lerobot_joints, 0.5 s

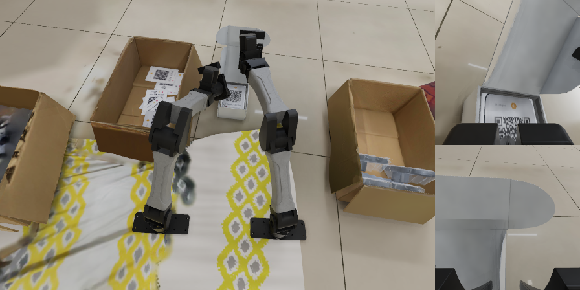R joints 15 138 136 -28 23 8, 639 -103 181, 87 -17 -46, -15 -99 8, 36. L joints -17 128 93 4 12 -30, 557 -21 78, 74 -45 -50, -15 -84 53, 0. Camera -147 22 878, 48 0 -88, 4 -100 2
{"right_j1.pos": 14.9, "right_j2.pos": 138.4, "right_j3.pos": 136.2, "right_j4.pos": -27.5, "right_j5.pos": 22.8, "right_j6.pos": 7.6, "right_grip.pos": 49, "left_j1.pos": -17.2, "left_j2.pos": 127.8, "left_j3.pos": 93.3, "left_j4.pos": 3.7, "left_j5.pos": 11.9, "left_j6.pos": -30.4, "left_grip.pos": 0}

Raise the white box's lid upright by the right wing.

{"right_j1.pos": 15.0, "right_j2.pos": 138.3, "right_j3.pos": 136.8, "right_j4.pos": -27.9, "right_j5.pos": 22.2, "right_j6.pos": 7.9, "right_grip.pos": 50, "left_j1.pos": -16.8, "left_j2.pos": 127.9, "left_j3.pos": 92.2, "left_j4.pos": 3.2, "left_j5.pos": 11.2, "left_j6.pos": -29.5, "left_grip.pos": 0}
